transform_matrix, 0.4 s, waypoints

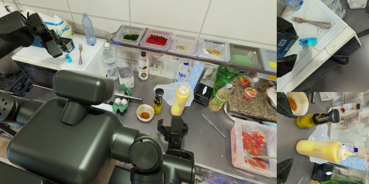R 316 -296 174, 86 11 -50, 14 -99 3, 95. L 430 419 388, 37 25 -89, -74 66 -13, 39. Camera -148 -243 959, 59 19 -78, 30 -95 0
right matrix: 0.489 0.143 0.860 0.316 0.094 -0.989 0.111 -0.296 0.867 0.027 -0.497 0.174; gripper: 0.095
left matrix: -0.552 -0.745 0.375 0.430 -0.712 0.655 0.252 0.419 -0.433 -0.128 -0.892 0.388; gripper: 0.039

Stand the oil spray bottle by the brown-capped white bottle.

right matrix: 0.348 0.000 0.938 0.369 0.010 -1.000 -0.004 -0.213 0.937 0.011 -0.348 0.136; gripper: 0.081
left matrix: -0.552 -0.744 0.375 0.430 -0.712 0.655 0.252 0.419 -0.433 -0.128 -0.892 0.389; gripper: 0.040
